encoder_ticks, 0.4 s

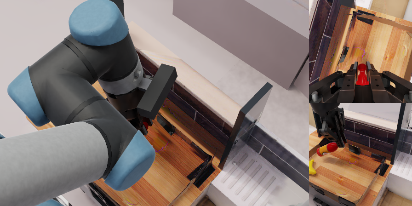R joints -183 -108 152 -139 -102 69, 276 68 93, 7 -21 -97, -95 -30 -1, 15. Camera 35 -192 852, 34 32 -89, 69 -72 0
-35,819,3775,469,888,2832,15

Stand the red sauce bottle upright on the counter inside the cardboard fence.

237,919,3746,463,584,3114,0
